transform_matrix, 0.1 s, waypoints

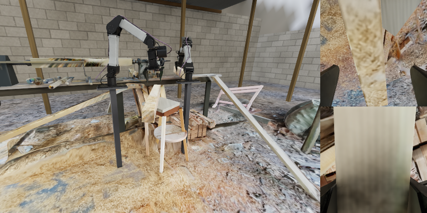R 509 -541 45, 59 -21 -78, -35 -94 -2, 61. L -152 64 55, 14 -18 -97, -54 -84 8, 87. Camera -1135 464 214, 86 -39 -31, -41 -91 1
right matrix: 0.725 -0.352 0.592 0.509 -0.286 -0.936 -0.206 -0.541 0.626 -0.020 -0.779 0.045; gripper: 0.061
left matrix: 0.830 -0.541 0.139 -0.152 -0.516 -0.838 -0.177 0.064 0.212 0.075 -0.974 0.055; gripper: 0.087

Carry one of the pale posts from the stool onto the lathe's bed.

right matrix: 0.693 -0.183 0.697 0.531 -0.136 -0.983 -0.124 -0.584 0.708 -0.009 -0.706 0.059; gripper: 0.042
left matrix: 0.868 -0.483 0.118 -0.249 -0.480 -0.876 -0.051 0.128 0.128 -0.013 -0.992 -0.013
